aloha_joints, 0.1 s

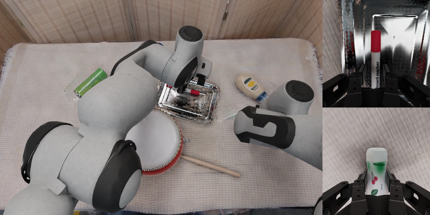R joints -7 20 -3 -138 3 158 62, 487 -334 28, 0 0 -100, -88 47 0, 34. L joints -18 54 -10 -76 10 129 30, 664 -69 25, -1 0 -100, -96 27 1, 32. Camera 225 -9 871, 38 3 -92, 3 -100 -2
[-0.320, 0.937, -0.176, -1.332, 0.180, 2.247, 0.518, 0.38, -0.116, 0.350, -0.052, -2.406, 0.046, 2.752, 1.074, 0.39]

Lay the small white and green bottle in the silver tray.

[-0.320, 0.937, -0.176, -1.332, 0.180, 2.247, 0.518, 0.38, -0.116, 0.350, -0.052, -2.405, 0.046, 2.751, 1.074, 0.00]
